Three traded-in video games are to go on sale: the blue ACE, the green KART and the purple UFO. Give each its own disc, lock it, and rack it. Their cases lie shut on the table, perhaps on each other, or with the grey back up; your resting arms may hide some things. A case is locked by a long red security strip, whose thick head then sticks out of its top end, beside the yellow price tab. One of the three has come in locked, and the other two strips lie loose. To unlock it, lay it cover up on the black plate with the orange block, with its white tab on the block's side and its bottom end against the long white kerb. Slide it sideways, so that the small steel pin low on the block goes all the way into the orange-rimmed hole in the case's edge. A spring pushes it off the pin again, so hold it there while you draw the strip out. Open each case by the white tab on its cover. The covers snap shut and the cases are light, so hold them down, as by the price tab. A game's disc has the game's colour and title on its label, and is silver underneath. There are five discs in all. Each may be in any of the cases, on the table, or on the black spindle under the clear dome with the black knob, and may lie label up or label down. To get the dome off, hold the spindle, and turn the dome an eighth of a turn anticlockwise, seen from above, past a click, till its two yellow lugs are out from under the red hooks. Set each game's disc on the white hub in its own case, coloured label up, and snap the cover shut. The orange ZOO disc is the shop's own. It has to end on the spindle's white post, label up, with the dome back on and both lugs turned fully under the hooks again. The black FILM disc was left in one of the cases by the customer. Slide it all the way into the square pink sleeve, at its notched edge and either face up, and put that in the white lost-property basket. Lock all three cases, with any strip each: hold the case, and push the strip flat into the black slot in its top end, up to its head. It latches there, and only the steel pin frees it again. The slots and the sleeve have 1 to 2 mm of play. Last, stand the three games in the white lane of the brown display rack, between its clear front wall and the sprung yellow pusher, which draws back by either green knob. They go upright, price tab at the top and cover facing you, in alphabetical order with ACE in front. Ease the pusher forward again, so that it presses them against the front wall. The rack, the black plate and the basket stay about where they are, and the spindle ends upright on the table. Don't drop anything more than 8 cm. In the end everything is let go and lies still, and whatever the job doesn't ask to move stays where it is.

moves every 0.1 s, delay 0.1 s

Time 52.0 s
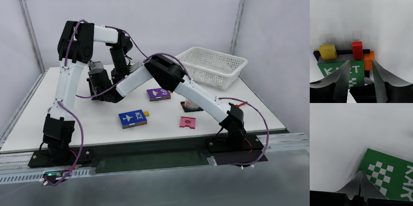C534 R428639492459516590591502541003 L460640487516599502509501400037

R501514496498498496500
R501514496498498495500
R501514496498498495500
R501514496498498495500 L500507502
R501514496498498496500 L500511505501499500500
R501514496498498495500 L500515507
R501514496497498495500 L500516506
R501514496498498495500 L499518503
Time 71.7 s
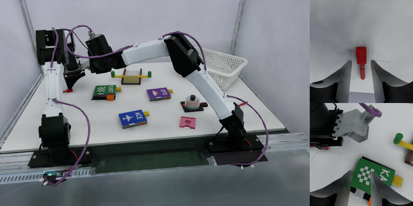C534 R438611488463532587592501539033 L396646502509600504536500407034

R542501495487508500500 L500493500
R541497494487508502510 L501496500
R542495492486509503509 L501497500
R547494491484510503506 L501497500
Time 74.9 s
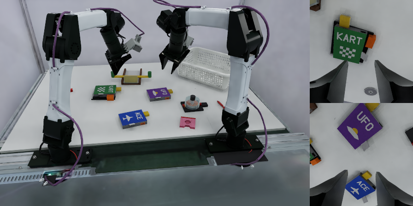C534 R517610477497591540583525450044 L460616487525594522533513407045

R529503486487512505500 L550489495505501490500
R525502487489510504500 L544490496505502490500
R524500486489510504500 L546488497506502489500
R522501485489510505500 L547486499506502489500
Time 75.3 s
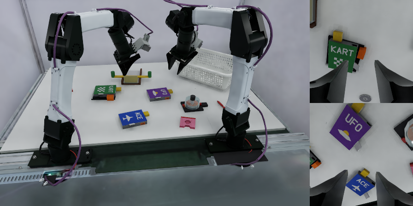C534 R524610476497594533576524440044 L471615483529593522532512406045

R527502485487512505500 L553484497507502488500
R524502487489511504500 L547484499506502489500
R522501486489511505500 L548485500506502488500
R522502485489511505500 L549485501506502487500
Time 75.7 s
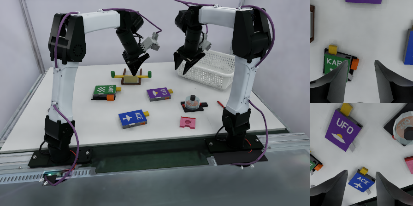C534 R531610475496596526568522430045 L482613480534591523531512406045

R526502484487513506500 L555488499505503487500
R521501486489510505500 L549491499504503488500
R520501485489510505500 L552493499503504488500
R520502484488510506500 L552498500502503488500
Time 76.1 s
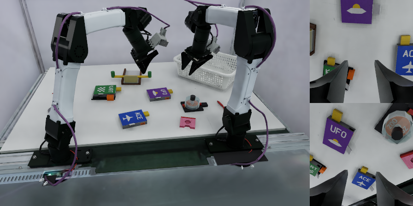C534 R538611474494598520559520422045 L493609477541588525530513405045

R524503483487513506500 L558500499502504488500
R520502485489511505500 L551502499502504489500
R518502484489510505500 L553501498502504489500
R517501483489510506500 L554500499501504488500
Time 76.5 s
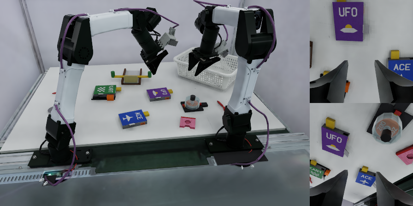C534 R545612473491599514549516414045 L504609475547585523528511405045

R522502483487513507500 L560500498501504487500
R518502484489511506500 L552501498501504488500
R517502484489510506500 L552504496501505488500
R516503484488510507500 L553504496501505487500
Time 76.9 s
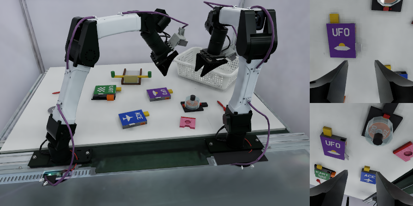C534 R552612472488599508538512408045 L516610473553582521526508404045

R520504484487512507500 L560504497501505486500
R516504485488510506500 L553503497501505488500
R512513488490508506500 L553507497501505487500
R510520493492507506500 L553510497501505487500
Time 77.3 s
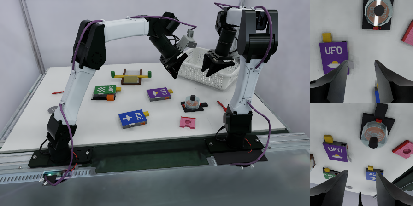C534 R559613472485599505527509404045 L527612470558579519524505403045

R513527497494508505500 L558513497501506486500
R510521501496506504500 L549511497501505488500
R505528503498504503500 L545515497501505489500
R501536503498502503500 L541516497501505489500
